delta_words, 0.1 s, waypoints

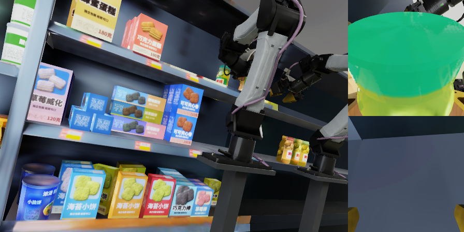R 474 -214 1028, -39 57 72, 89 2 46, 94. L 290 -243 902, 85 23 47, 49 0 -87, 62. Camera 91, 0 -1 100, 97 -23 0

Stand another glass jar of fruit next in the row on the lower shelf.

R right 0 L right 12 down 3 near 4 tipnear 2 ccw 4 close 17
